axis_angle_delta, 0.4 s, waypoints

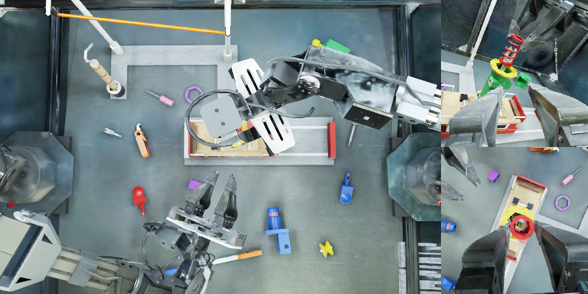R 88 -12 234, -20 42 -88, 90 43 0, 26. L -5 10 199, 95 -31 -1, -27 -82 51, 26. Camera -3 4 857, 8 2 -100, 1 -100 -2

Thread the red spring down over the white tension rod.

right position: -0.3 0.0 -0.6; rotation: 0.06 -0.09 0.99 0.7; gripper: 0.0
left position: 0.0 0.0 0.0; rotation: 0.11 -0.82 -0.57 0.1; gripper: 2.7
